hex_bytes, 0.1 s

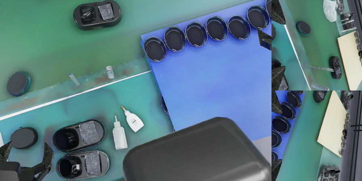R 390 940 368, -52 58 63, 77 1 64, 95. L -310 963 6, -5 65 76, 99 12 -4, 89. Camera 1168, 0 99 15, 100 0 0

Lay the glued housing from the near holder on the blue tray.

80080080080080080000079F8527FC7BF79E8D712A
